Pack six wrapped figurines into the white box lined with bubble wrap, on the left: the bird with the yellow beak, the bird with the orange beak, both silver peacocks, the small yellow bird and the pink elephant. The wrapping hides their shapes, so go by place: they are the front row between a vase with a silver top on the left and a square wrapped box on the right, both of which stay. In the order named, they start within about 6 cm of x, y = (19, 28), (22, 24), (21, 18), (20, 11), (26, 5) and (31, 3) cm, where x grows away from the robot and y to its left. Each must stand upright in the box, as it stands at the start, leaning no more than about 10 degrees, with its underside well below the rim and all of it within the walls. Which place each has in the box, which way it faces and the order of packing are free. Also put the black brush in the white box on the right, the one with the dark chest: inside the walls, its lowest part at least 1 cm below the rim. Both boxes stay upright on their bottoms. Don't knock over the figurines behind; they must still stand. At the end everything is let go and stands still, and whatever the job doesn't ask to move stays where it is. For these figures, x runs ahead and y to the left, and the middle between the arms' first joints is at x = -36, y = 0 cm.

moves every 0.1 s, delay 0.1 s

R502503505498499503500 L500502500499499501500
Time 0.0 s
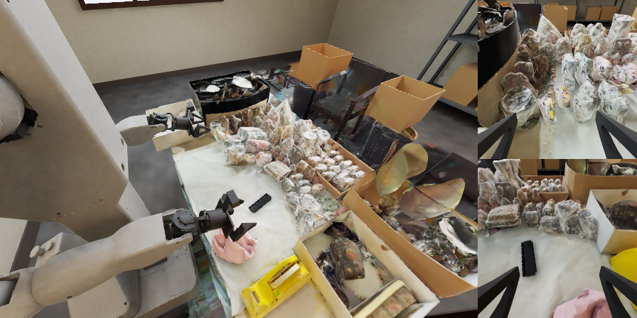C545 R509640330584539539542500409090e362626270 L459635447585534539542500409089e317627374

R504506510497497505500 L501504502499498503500
R508509518495495508500 L501506502498497505494
R512509521494493510500 L502506502497497506494
R514512523492492512494 L503506503496496506488
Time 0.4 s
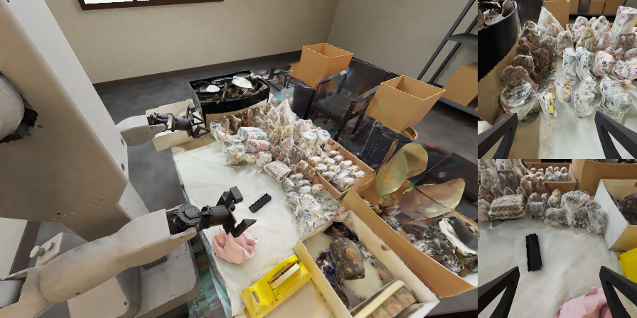C545 R509643335578548540547499411090e367628270 L459638447583540540544500410085e319628374

R515511524492492511494 L503507503496495507488e512505504
R515511525492493511494 L503508502496495507488e513505505
R515511525492493512500 L504509501496496508488
R514510524492493511500 L503508504496496508488
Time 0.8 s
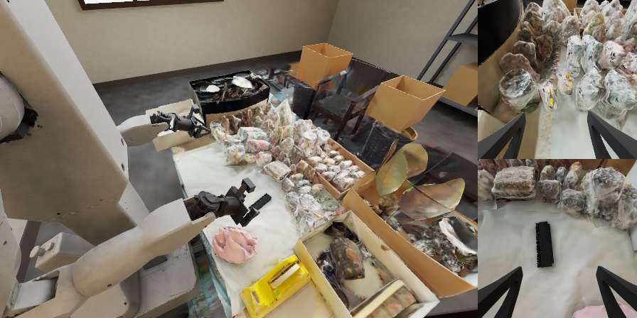C545 R512650345563566542556499417082e384632269 L459641446575550542549499413068e323629373

R515508517492493510500e616474415 L503507503496496506488
R514511511490494510500e623463414 L503507502497497504488e509504506
R511513507490494510500e610463426 L502505502498498503490e502502512
R510515507489494511495e604463440 L501505503499499503488
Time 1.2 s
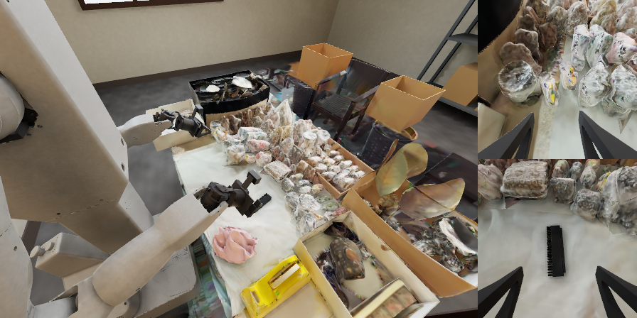C545 R514651352556570544561501420081e402631258 L460643447570558543554498416049e328631372

R513515501488495510495e597463450 L501504505500499503488
R514514499489496509500e587464461 L501505503499498503492
R514512497490496508500e575468471 L501504502499498503500
R515508497492497506500e562472480 L502504502499498503500e501502512
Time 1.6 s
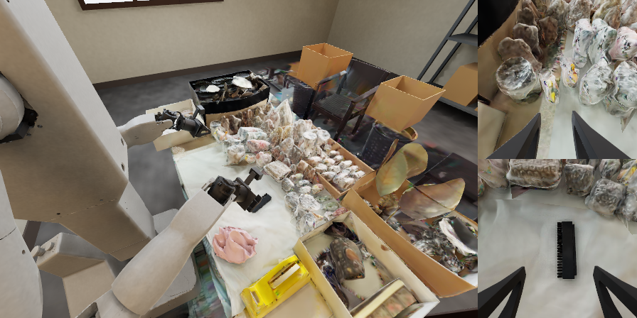C545 R513654356548577543565502424076e420625248 L460644447567560543554499416035e329631374

R517502498494498504500e548478489 L501504502499499503500e499502516
R517497501496499502500 L502504503500500503500
R512496501 L500502506
R502499504e514493498 L501502503
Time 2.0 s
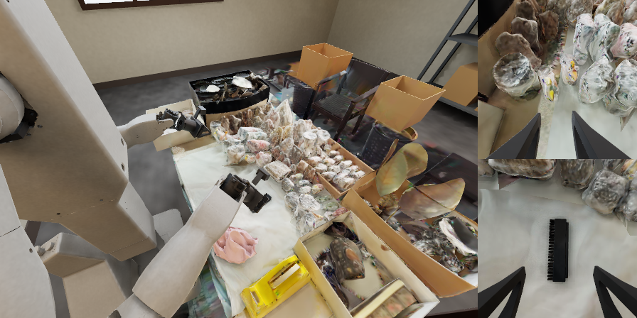C545 R518657355542583537567499425076e439617243 L460645447565563542556499417035e329632377

R498501503e510493495 L500502502e499501507
L500502502e498500507
R509495496 L501501502
R507495498
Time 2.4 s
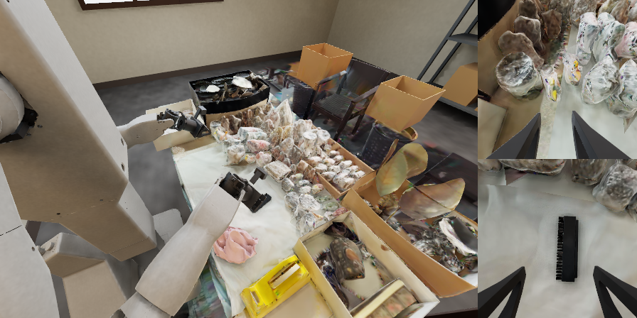C545 R516658357539584537568501426076e441616243 L460646448564564544557500418035e329632378

R502499501
R500500500
hold
hold
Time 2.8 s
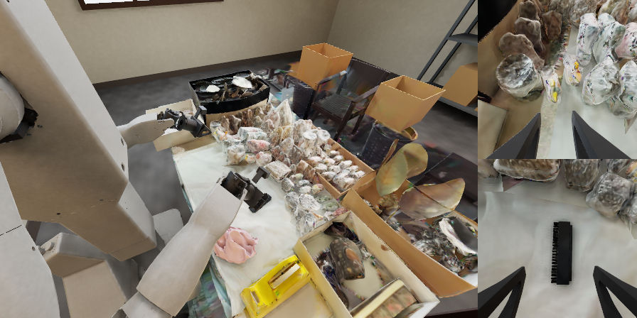C545 R518657357540584537567501426076e442616243 L460646448564564544557500418035e329632378

hold
hold
R503510500500501500500 L502509502500497500500
R507518500500503500500 L505518505500494500500
R508522501e513494500 L508521506499495500500
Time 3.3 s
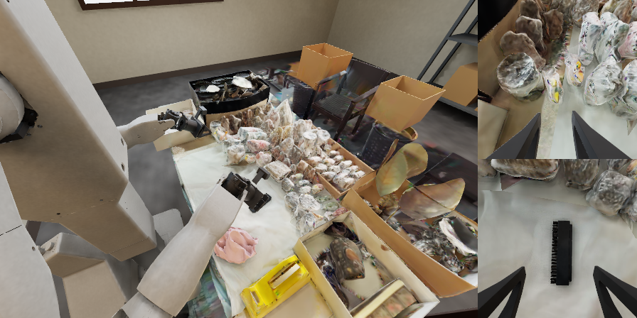C545 R518659357540584537567501425076e442616243 L461648449562564545558500419035e330632379

R508519503e519490499 L510517505499497500500e508503507
R509512506 L510510507e504503516
R517506502500502498500 L509508508
R513509504e517493503 L508507510
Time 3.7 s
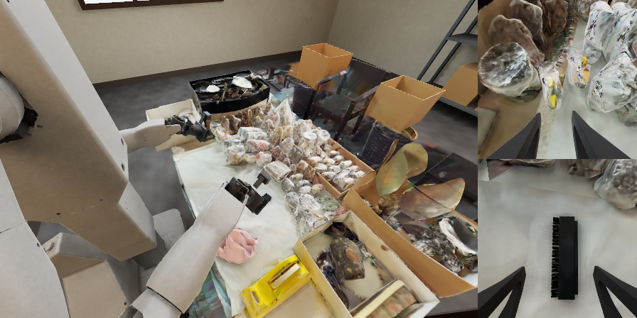C545 R520667358540584536566501425076e447614243 L464655450560565547562500421035e333633380

R507512506e518491502 L509508508
R508510506 L510508508
R515505504 L510508508e504502517
R511505503 L509508508e503501518
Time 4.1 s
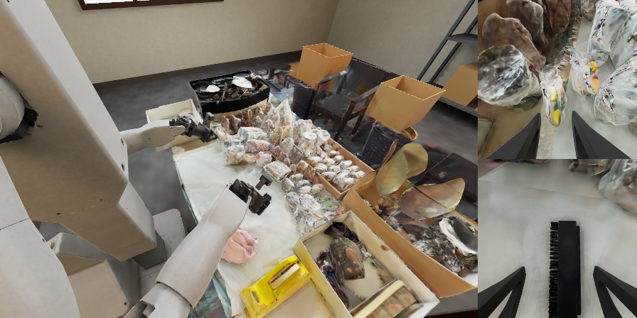C545 R522672360540584536565501424076e451612245 L467658453560564547562500421035e336634383

R504505504e512493501 L508508509
R499504504500500500494e511493499 L505504506500499499494
R502499502500500500494 L503500502500499499494
R500500500500500500488 L500500500500500500488
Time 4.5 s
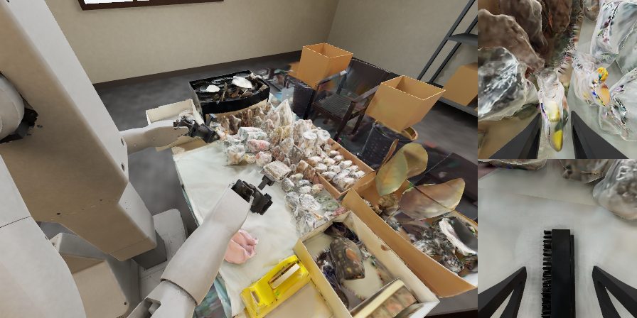C545 R524673361542583536565500424071e454611245 L470661456560564547562500421031e337634388

R500500500500500500488 L500500500500500500488
R498499502501500500488 L500499500500500500488
R499500501500500500488 L500499500500500500488
R499500500500500500488 L500499500500500500494
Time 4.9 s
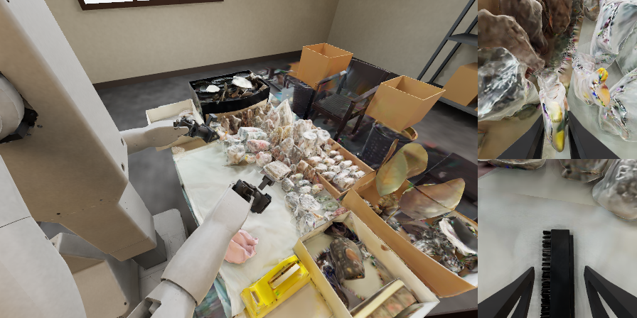C545 R524673361542584535565500424053e453611246 L470661456560564547562500421025e337634388

R499500500500500500488 L500499500500500500494
R499500501500500500488 L500499500500500500494
R499500500500500500488 L500499500500500500504
R500500500500500500488
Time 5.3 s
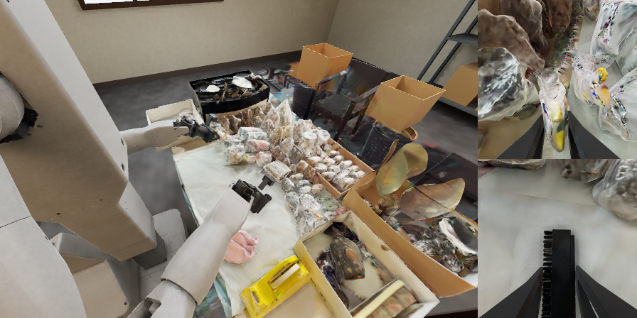C545 R524673361542584536565500424036e453611246 L470661456560564547562500421025e337634388

R499500501500500500494
R500500500500500500494
R500500500500500500494
R500500500500500500504
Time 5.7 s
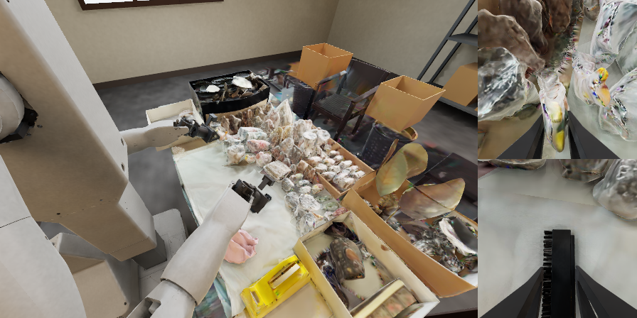C545 R524673361542584535565500424035e453611246 L470661456560564547562500421025e337634388

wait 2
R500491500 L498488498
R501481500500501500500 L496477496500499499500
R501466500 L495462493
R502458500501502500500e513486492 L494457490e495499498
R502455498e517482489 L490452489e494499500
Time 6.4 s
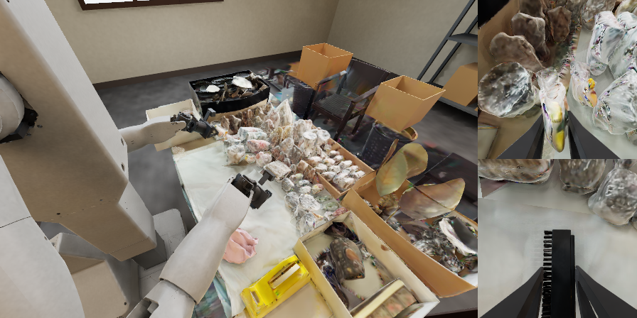C545 R523665362542584535564501423035e454610245 L468651455560565548562500422025e337634387

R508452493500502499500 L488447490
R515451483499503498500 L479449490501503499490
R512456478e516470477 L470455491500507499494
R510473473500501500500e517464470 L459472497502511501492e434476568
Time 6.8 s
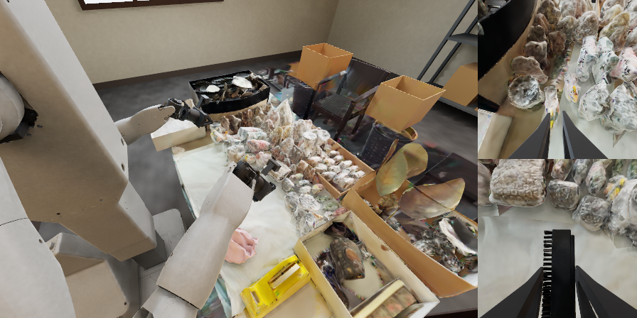C545 R525647358542584534561502421035e458605241 L464633450562564546562497421011e335634389

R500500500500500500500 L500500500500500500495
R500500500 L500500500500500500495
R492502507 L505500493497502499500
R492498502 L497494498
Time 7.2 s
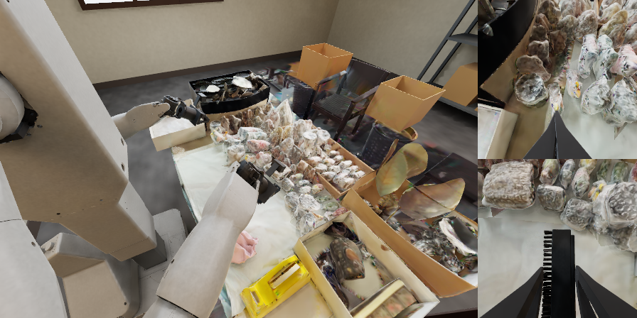C545 R526644355542584534561502421035e462599236 L461631450563564544559497420000e329632397

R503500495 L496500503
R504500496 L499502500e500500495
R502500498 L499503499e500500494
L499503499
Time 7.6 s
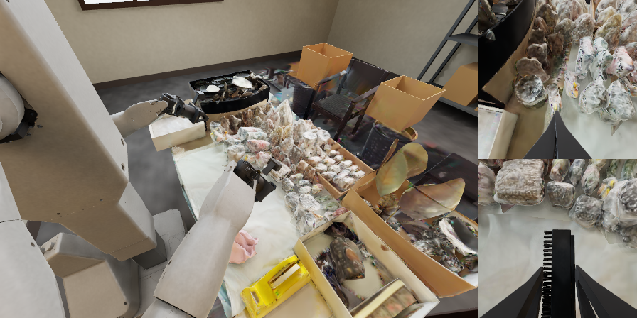C545 R525644356541584535562503421035e462598236 L460629451564563544559497419000e328632398

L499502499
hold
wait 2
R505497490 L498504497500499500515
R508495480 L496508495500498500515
